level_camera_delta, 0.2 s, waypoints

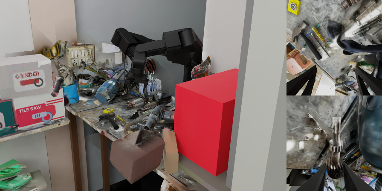R -101 654 1931, -38 90 23, -86 -43 27, 31. L -36 538 1556, -9 99 10, 99 10 -9, 71. Camera 740, 0 34 94, 100 0 0

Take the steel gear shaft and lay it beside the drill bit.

R489490489493485498469 L494499507503491504499
